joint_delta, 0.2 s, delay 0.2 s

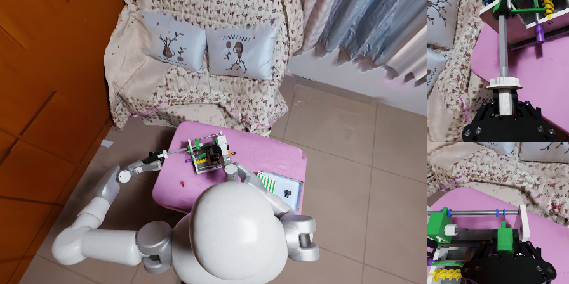R joints 12 15 -48 -105 41 34 -48, 481 -9 165, 85 17 -50, 19 -98 0, 22. L joints -45 78 81 -86 -18 -27 -19, 442 313 137, 54 -62 -57, -80 -16 -58, 19. Camera 46 33 1262, 37 -1 -93, -7 -100 -2

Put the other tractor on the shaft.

R515489497530495488511478 L500500500500500500500481
